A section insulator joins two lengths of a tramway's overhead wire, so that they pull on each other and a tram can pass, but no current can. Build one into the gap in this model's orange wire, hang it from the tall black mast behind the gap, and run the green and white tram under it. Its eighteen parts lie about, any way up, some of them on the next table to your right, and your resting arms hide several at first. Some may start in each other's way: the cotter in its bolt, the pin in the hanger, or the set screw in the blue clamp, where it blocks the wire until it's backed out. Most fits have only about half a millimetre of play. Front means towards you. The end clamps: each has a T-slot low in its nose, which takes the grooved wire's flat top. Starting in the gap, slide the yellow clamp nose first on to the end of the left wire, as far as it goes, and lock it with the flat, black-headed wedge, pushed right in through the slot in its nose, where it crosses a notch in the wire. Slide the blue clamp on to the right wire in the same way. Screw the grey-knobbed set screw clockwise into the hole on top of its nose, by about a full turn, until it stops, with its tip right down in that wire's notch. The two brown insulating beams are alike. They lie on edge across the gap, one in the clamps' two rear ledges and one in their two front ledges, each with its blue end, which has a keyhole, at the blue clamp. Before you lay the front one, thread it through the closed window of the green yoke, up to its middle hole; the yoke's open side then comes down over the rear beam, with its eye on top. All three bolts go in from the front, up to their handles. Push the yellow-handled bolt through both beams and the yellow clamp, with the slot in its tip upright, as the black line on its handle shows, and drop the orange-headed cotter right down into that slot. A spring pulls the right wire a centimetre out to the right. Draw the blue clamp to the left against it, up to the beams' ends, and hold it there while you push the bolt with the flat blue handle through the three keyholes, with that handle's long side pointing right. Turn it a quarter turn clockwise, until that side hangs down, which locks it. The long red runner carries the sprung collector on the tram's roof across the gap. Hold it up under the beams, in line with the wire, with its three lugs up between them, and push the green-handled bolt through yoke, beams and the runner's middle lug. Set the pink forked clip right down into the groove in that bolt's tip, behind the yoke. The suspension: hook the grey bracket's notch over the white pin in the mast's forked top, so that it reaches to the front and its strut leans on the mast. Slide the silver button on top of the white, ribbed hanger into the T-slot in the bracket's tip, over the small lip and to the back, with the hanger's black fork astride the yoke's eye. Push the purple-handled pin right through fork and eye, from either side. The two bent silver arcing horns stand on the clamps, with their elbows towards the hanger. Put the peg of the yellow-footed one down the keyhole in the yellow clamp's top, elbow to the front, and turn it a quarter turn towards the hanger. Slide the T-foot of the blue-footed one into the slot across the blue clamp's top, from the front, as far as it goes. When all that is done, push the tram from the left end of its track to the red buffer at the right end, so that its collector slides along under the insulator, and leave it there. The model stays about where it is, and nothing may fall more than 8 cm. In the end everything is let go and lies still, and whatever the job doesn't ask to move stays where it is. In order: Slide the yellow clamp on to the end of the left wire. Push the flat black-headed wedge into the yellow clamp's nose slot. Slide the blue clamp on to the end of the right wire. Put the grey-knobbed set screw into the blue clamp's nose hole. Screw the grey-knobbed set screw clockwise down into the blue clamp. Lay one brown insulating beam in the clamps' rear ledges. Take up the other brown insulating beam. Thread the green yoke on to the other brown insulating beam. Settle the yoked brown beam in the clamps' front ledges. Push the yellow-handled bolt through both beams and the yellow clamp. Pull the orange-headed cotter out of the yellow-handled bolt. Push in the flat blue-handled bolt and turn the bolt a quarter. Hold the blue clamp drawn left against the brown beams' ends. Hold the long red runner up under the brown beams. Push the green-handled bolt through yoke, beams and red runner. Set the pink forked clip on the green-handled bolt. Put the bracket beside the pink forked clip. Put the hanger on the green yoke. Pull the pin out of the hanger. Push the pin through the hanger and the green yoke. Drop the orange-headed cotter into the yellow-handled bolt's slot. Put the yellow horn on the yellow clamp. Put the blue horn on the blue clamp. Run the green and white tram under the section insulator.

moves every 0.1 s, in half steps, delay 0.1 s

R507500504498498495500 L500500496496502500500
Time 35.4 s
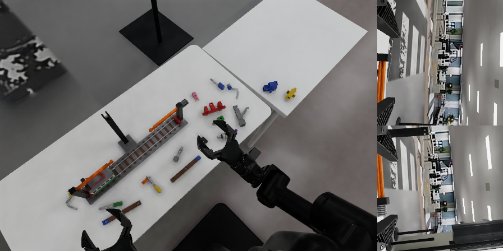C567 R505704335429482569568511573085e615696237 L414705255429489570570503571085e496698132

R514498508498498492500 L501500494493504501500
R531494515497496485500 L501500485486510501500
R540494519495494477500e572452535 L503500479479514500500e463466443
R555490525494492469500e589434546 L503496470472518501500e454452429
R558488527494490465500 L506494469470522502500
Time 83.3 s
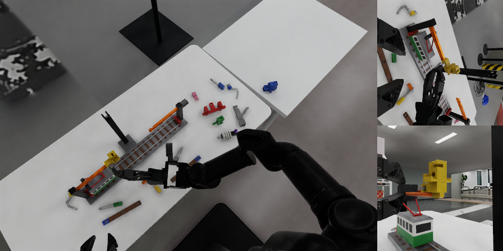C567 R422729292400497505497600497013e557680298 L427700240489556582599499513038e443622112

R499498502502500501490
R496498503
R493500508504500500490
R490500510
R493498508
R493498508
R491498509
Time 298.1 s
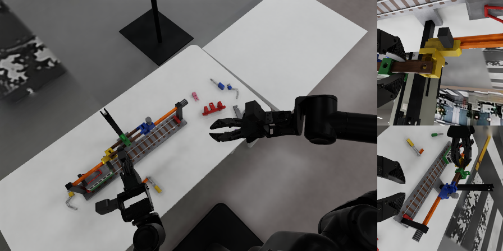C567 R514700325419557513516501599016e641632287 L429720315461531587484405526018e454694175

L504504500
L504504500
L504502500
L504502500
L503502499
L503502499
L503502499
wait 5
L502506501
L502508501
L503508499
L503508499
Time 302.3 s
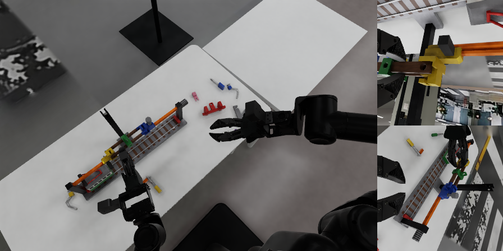C567 R514700325419557513516501599016e641632287 L430723316462530587484405526018e455694175

L497510494
L497510494
L497510494
L497510494
L497510494
L497510494
L497510494
L497510494
L497510494
L497510494
L497508494496500498490
L495508493493500496490
L495510493491500495490
L493510492494500494490
L493510492496500495490
L493510492
L495510493
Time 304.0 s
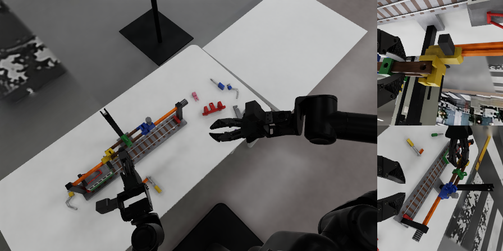C567 R514700325419557513516501599016e641632287 L430723315464533587482406528018e454693175

L495510493
L495510493
L495510493
L495510493
L495510493
L495510493
L495510493
L495510493
L495510493
L495510493
L491512491
L488512489
L488512489
L490512490
L490512490
L490512490
L490512490
L490512490
L490512490
L490512490
L490512490
L490512490
L490512490
L490512490
L490512490
L489510492
L489508494
L489508494
L488508493
L488508493
L489508494
L489508494
L488508493
L488508493
L489508494
L489508494
L488508493
L488508493
L489508494
L489508494
L494500494498500499490
L501494494500500500490
L501496494500500500514
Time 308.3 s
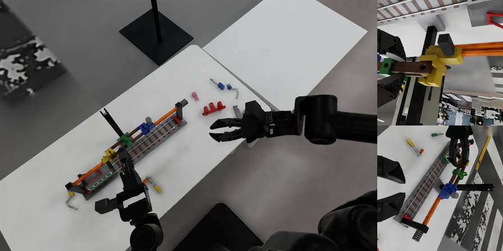C567 R514700325419557513516501599016e641632287 L430722315465534587482406529018e453693175

L500498496500500500513
L497498496502500501511
L487486502503498504506
L486484501
L486484501
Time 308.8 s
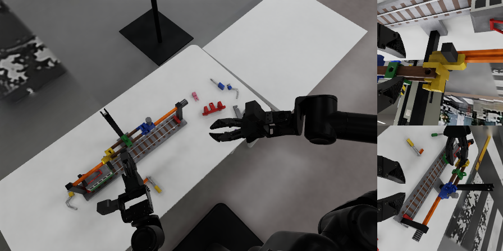C567 R514700325419557513516501599016e641632287 L432724314466535587481407530030e454693174

L489486503
L490490501
L493492501
L496496500
hold
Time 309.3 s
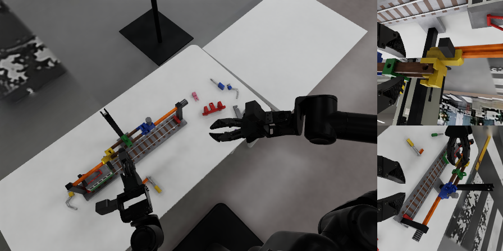C567 R514700325419557513516501599016e641632287 L431723314465534587482406530030e453693174

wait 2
L497500501
L496500503
L494502506
L495504509
L497504510
L499504511
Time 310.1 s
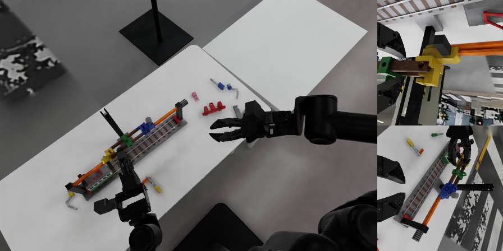C567 R514700325419557513516501599016e641632287 L429723315464534587482406529030e453693175

L498504508
L499504506
L503502504501500498484
L504502505501500498484
L504502502501502498487
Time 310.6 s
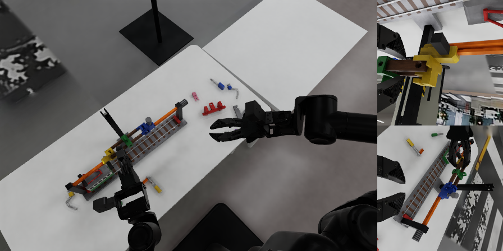C567 R514700325419557513516501599016e641632287 L428723316464534587482406529025e453693176

L504502500500502500493
L503502499
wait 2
L501502498
hold
L497502496
L496502495
L496502495
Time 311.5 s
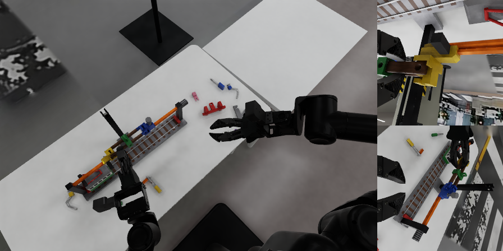C567 R514700325419557513516501599016e641632287 L428723316465533587482406529017e453693176

L497500496
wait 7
L498502499
hold
L498504499
L498504499
L498504499498500499515
L498504499498498499515
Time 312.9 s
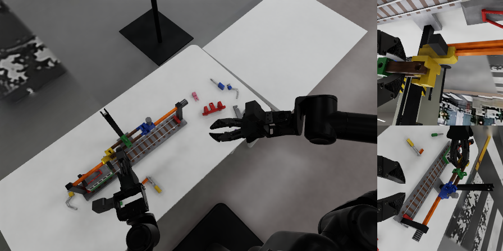C567 R514700325419557513516501599016e641632287 L427724316465533587482406529017e453693175

L498502499500498500512
L500500500500500500506
hold
hold
hold
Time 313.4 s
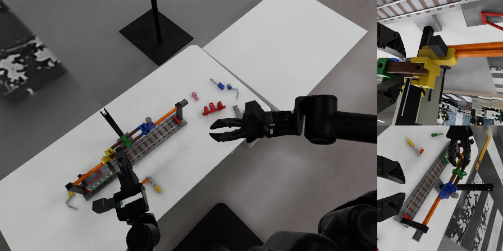C567 R514700325419557513516501599016e641632287 L427724316465534587482406529030e453693174

hold
L502496492
L505494482
L509492475
L511492476
L509492480
L507494483
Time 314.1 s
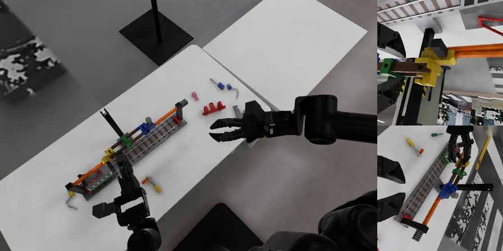C567 R514700325419557513516501599016e641632287 L429722311465534587482406529030e452693171

L506496485
L505496487
L506496485
L506494485
L504496489
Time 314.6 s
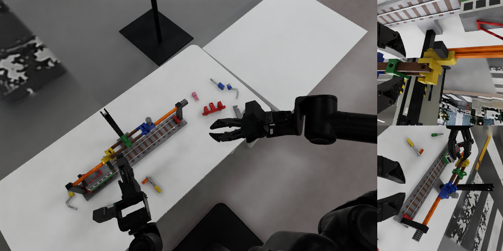C567 R514700325419557513516501599016e641632287 L430721308465534587482406529030e452693168

L501498494
hold
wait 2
L505504496498500504500
L508508493496502507500
L518518487491504516500
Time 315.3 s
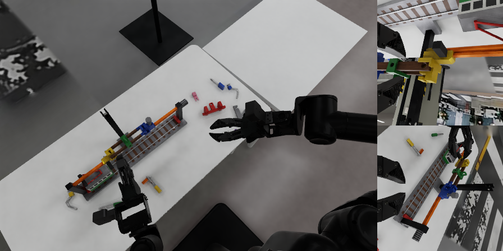C567 R514700325419557513516501599016e641632287 L430720306464534587483406530030e452693166

L524522481487504520500
L536528476484506525500
L539528476483508532500
L540536472481508531500
L539536471481508531500
